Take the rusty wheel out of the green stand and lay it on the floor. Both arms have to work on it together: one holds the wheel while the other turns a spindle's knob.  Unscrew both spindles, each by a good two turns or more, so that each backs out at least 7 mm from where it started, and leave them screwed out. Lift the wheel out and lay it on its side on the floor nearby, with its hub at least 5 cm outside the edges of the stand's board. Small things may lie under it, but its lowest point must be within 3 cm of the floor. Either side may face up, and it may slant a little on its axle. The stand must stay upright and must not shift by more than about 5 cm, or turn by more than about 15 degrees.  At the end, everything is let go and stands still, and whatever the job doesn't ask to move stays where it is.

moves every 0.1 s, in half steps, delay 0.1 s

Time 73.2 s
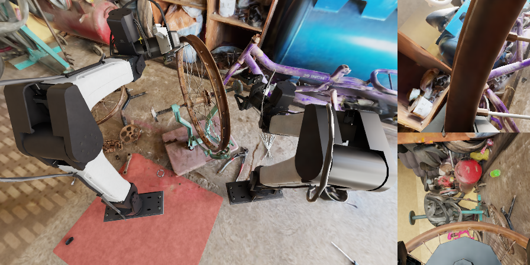C559 R538597368446516583504599484098 L489557373592502540522580444014

R510564458384496460500
R509560446374498456500
R507544438372496452500
R503540432368494450500
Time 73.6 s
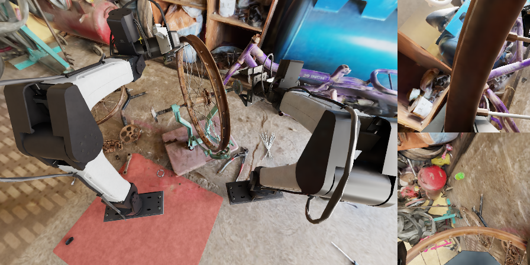C559 R541599370452551572516585451098 L489557373592502540522580444014

R506544422364496449500
R506542412364496449500
R502536410370496452500
R496528410380496454500
